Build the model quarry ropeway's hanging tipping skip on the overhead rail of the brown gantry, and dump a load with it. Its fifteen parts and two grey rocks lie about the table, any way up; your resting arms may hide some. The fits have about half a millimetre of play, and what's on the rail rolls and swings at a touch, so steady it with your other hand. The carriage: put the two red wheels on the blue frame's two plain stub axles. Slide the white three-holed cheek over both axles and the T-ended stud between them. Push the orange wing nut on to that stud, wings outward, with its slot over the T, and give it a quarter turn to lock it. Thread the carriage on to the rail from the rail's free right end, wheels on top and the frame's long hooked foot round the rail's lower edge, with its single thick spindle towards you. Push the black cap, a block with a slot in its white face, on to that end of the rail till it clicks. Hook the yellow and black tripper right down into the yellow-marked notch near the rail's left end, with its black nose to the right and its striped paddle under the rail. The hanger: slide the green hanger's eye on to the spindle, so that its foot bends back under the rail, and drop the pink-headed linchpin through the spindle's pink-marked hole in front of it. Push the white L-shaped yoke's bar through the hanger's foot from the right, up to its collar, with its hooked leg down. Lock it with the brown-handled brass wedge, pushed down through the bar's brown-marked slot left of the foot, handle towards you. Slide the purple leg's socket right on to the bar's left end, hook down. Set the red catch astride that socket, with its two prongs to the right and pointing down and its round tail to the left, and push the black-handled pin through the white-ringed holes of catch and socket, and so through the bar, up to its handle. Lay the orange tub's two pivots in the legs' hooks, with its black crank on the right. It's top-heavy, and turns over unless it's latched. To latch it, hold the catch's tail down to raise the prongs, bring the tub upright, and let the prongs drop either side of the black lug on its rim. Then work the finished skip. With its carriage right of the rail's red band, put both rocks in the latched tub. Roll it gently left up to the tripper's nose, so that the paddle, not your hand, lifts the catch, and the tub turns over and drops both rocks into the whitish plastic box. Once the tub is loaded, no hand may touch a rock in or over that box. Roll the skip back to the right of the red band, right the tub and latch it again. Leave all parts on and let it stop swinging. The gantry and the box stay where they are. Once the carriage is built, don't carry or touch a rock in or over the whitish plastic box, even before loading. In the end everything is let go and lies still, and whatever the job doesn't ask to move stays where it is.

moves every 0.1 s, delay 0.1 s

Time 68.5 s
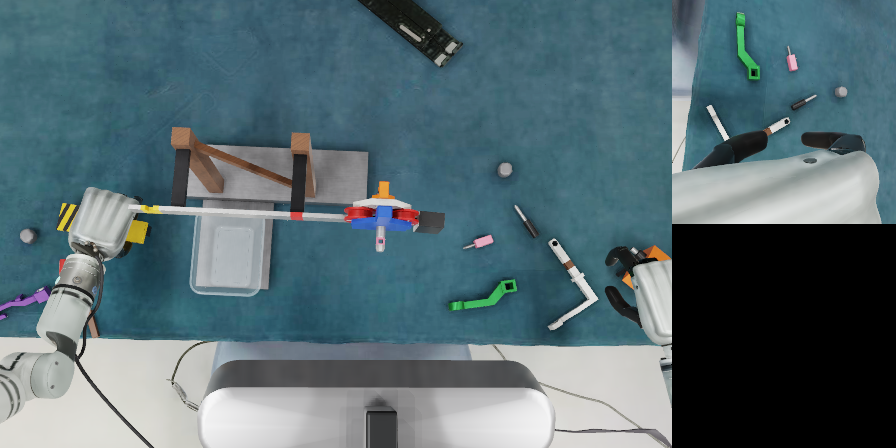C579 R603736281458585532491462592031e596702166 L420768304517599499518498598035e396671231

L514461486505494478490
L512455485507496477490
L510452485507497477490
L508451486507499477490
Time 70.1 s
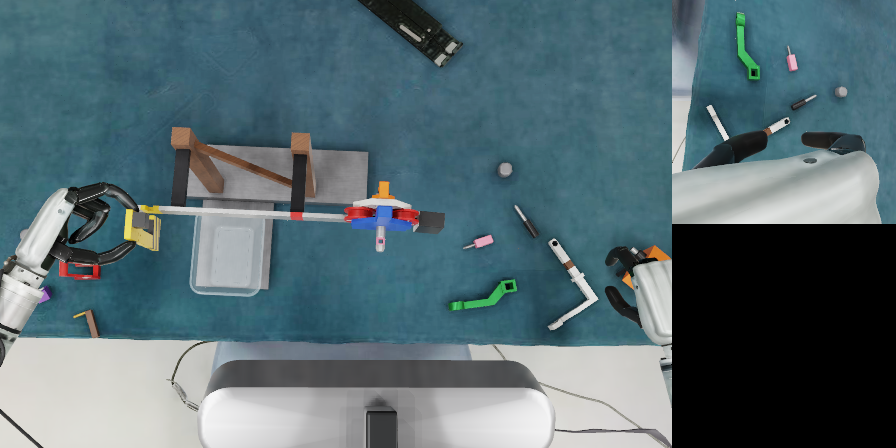C579 R603736281458585532491462592031e596702166 L440704295600503497503496600035e391650219

L504502518
L500502511
L501500503
hold
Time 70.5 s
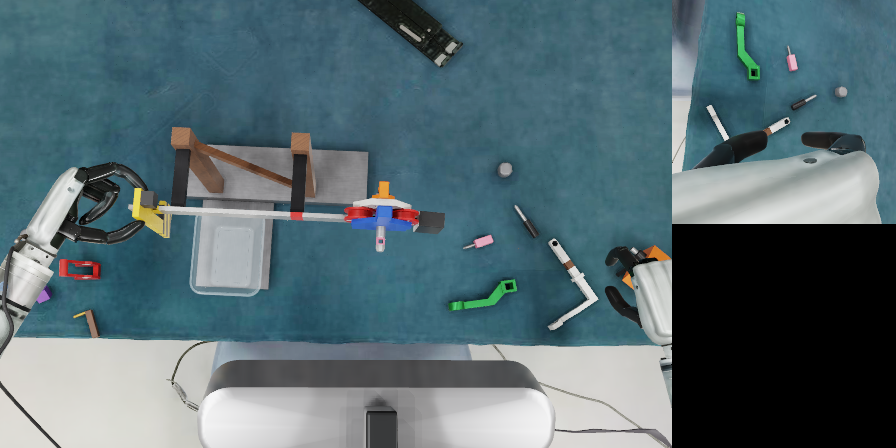C579 R603736281458585532491462592031e596702166 L442705300600500497503499600035e392650224

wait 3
L500500500500501500490
L500500500500502500490
L501502500
L501504499
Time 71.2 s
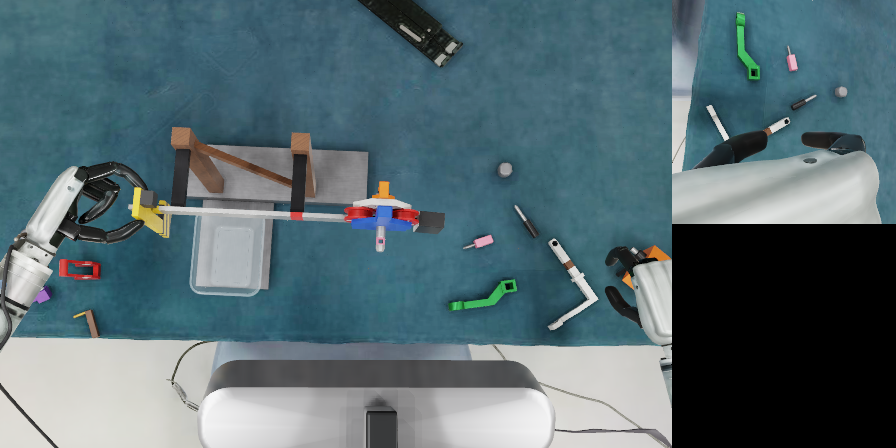C579 R603736281458585532491462592031e596702166 L442705300600500496504499600035e392650224

L500506499
L500507500
L500508500
L500507499
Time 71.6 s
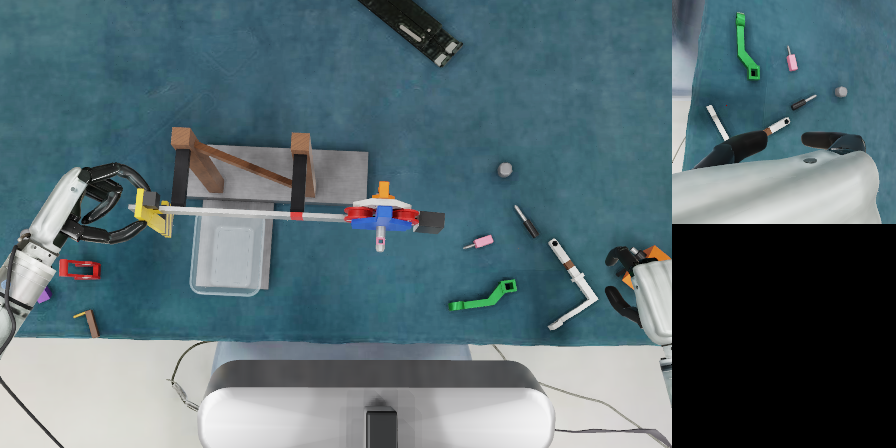C579 R603736281458585532491462592031e596702166 L442707301600500496504499600035e392652224

L500507499
L500509499
L500511499
L500513499
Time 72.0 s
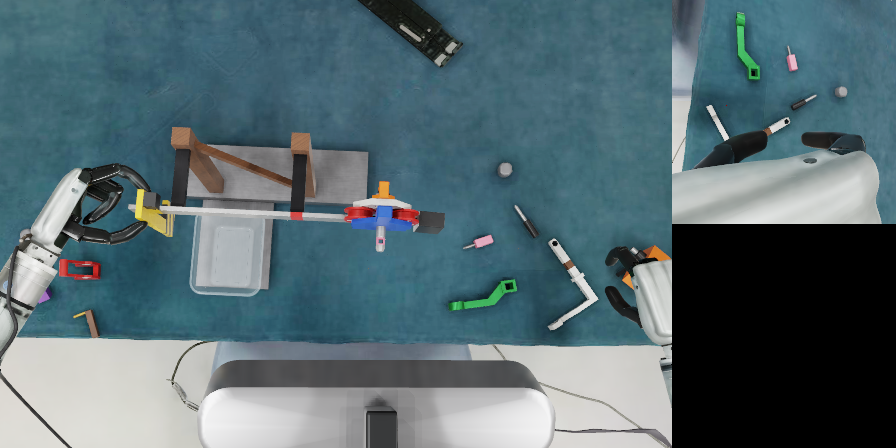C579 R603736281458585532491462592031e596702166 L442707301600499496504497600035e392654225

L500512499
L500511499
L500510499
L500510499
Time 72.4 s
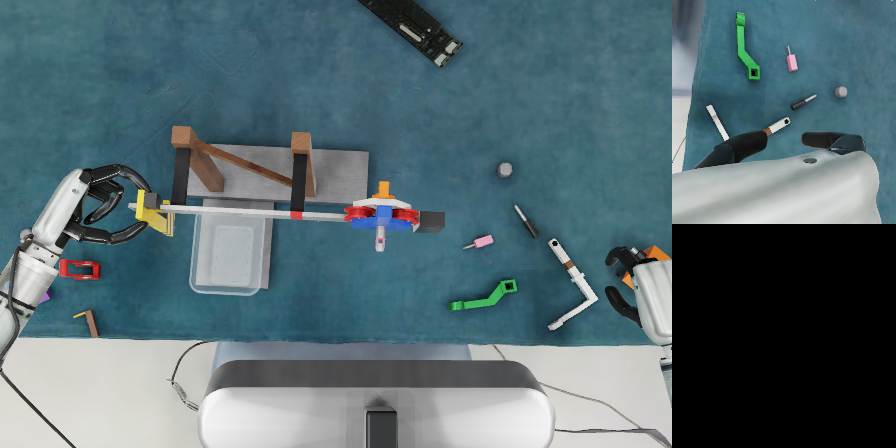C579 R603736281458585532491462592031e596702166 L442708301600499496504497600035e392655225

L500510499
L500510499
L500510499
L500510499
L500510499
L500510499
L500510499
L500510499
L500510499
L500506499
L500502499
L500497499
L500490500
L500494500
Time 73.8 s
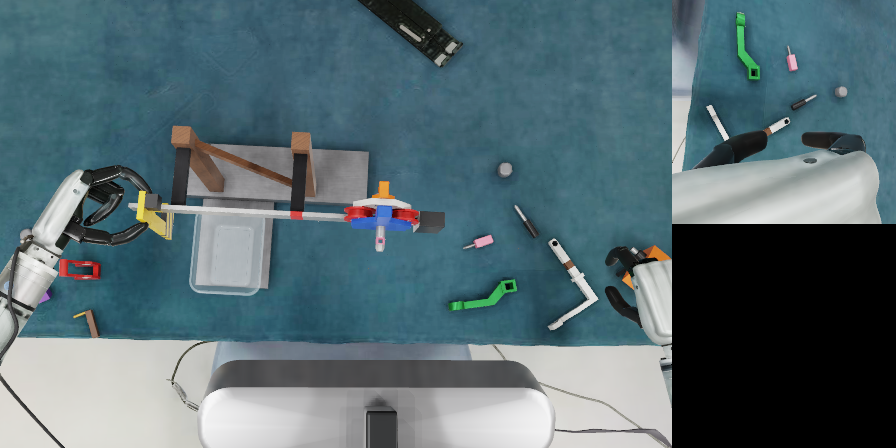C579 R603736281458585532491462592031e596702166 L442708300600501496504499600035e392653224

L500497500
hold
hold
hold
hold
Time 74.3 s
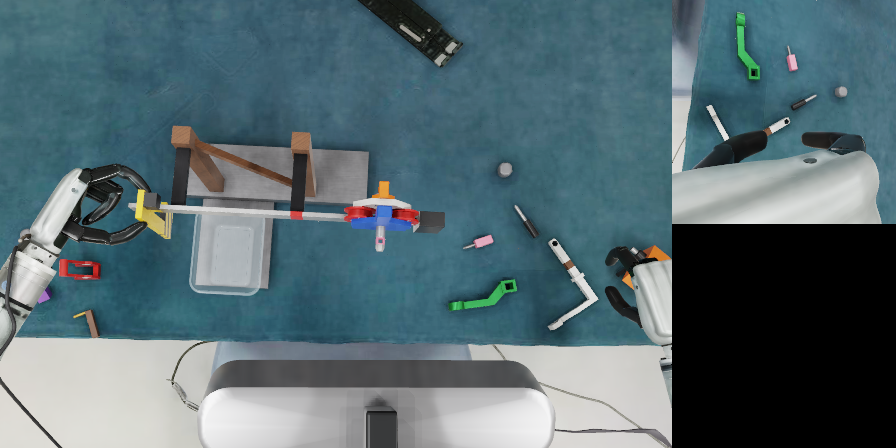C579 R603736281458585532491462592031e596702166 L442707300600501496504499600035e392652224

L500500501500501499490
L499501501
L500504500
L500506500
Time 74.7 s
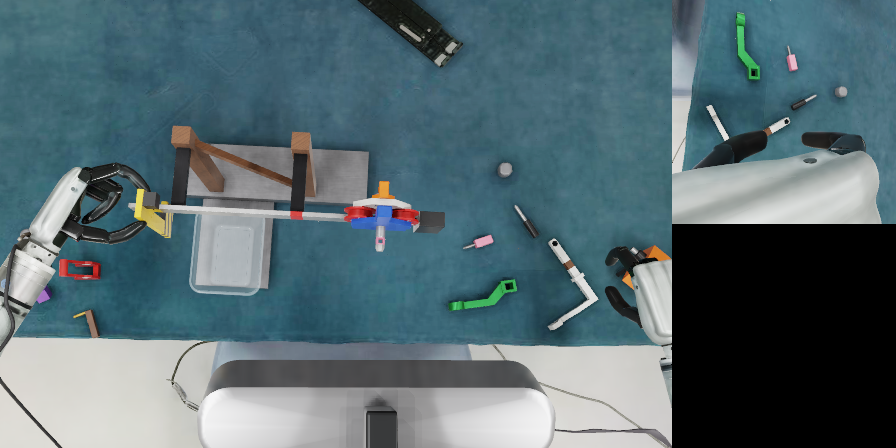C579 R603736281458585532491462592031e596702166 L442707300600500495505499600035e392653225

L500507500
L500507500
L500507500
L499507500
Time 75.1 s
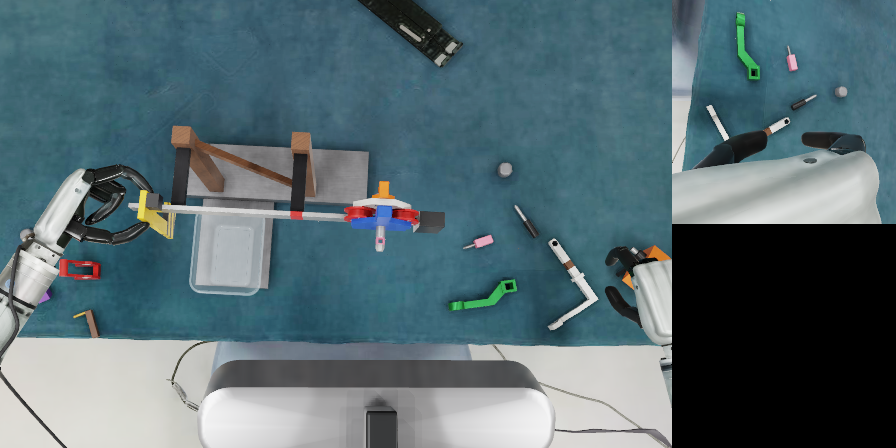C579 R603736281458585532491462592031e596702166 L442709301600500495505499600035e392655225

L499506500
L499506500
L499505500
L499505500
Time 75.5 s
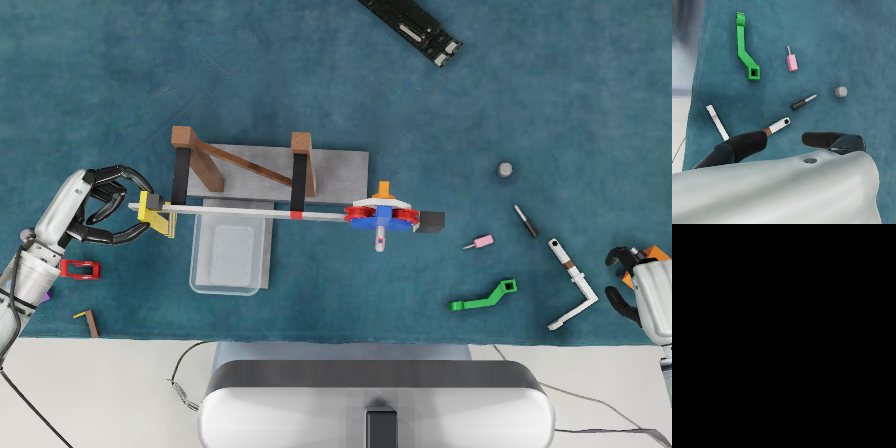C579 R603736281458585532491462592031e596702166 L442709300600499495505498600035e392656225

L499506500
L499506500
L499505500
L499505500
L499506500
L499506500
L499505500
L499505500
L499506500
L498503500
L498500500
L499498500
L499495500
L500496500
hold
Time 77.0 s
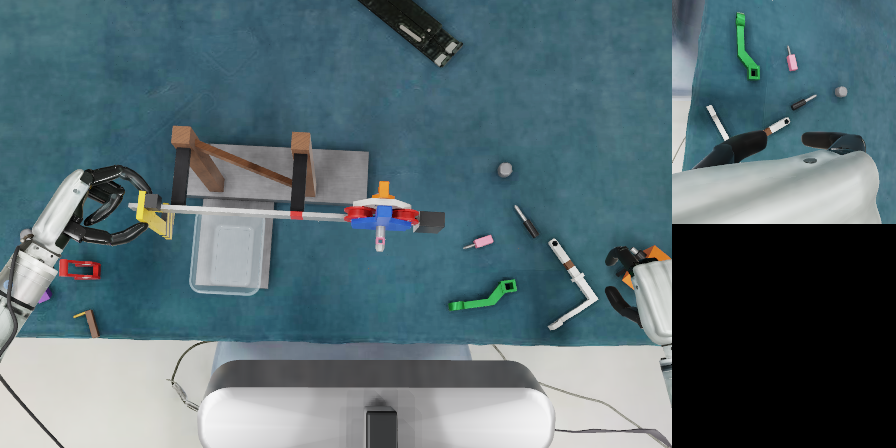C579 R603736281458585532491462592031e596702166 L442708300600500495505499600035e392654225

hold
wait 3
L499500501
L498500502
L499503501
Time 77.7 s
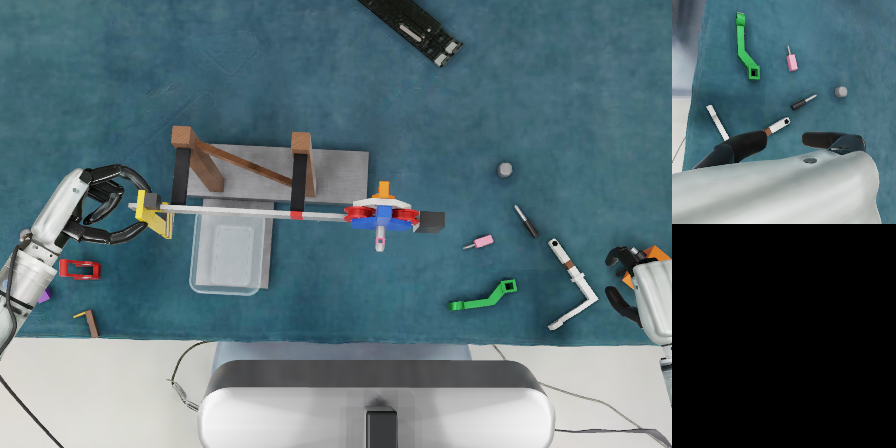C579 R603736281458585532491462592031e596702166 L442708300600499495505500600035e392654225

L499505500
L499507500
L498509501
L498506501
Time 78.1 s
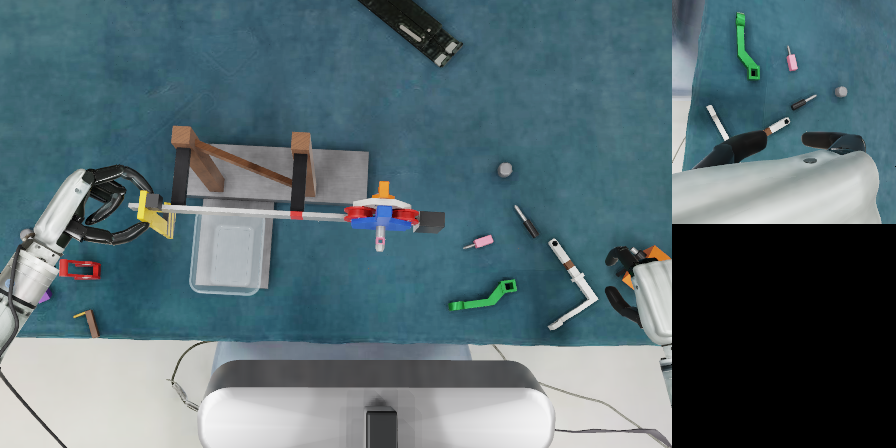C579 R603736281458585532491462592031e596702166 L442709301600499494506499600035e392655225

L498505501
L498505500
L498505500
L498505500
L498505500
L498505500
L498505500
L498505500
L498505500
L498505500
L498505500
L498505500
L498502500
L498500500
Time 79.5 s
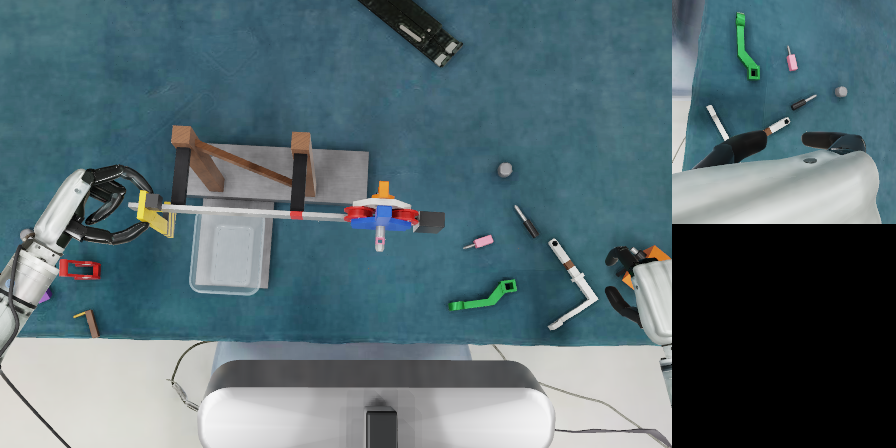C579 R603736281458585532491462592031e596702166 L442709301600499494506498600035e392656225

L498498500
L499494500
L499496501
hold
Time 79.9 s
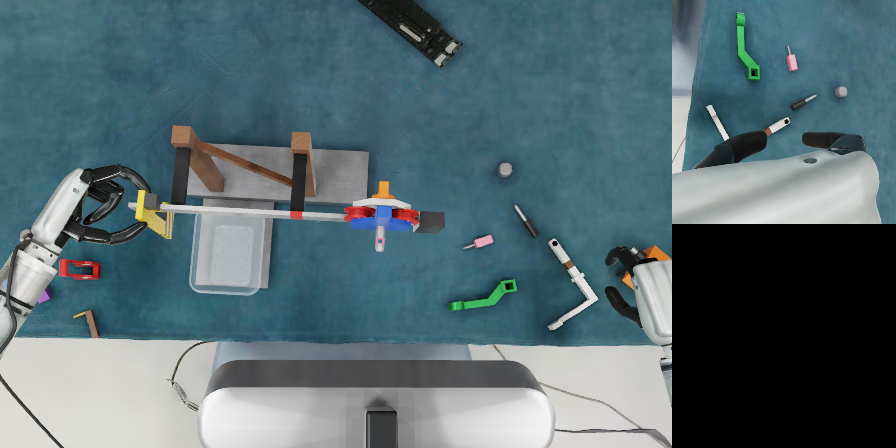C579 R603736281458585532491462592031e596702166 L442708300600499495505499600035e392654225

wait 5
L499501499
L499503499
L499505499
L500507499
